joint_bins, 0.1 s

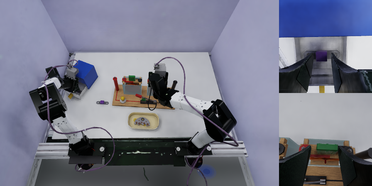R joints 42 89 54 9 43 16, 381 -104 178, 94 -6 -32, -5 -100 4, 55. L joints 28 109 69 -23 31 44, 400 438 45, 59 -28 -76, -42 -91 1, 36. Camera -167 9 942, 50 -1 -86, 0 -100 0

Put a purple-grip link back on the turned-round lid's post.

133 120 128 117 133 131 164 128 128 127 129 128 128 106
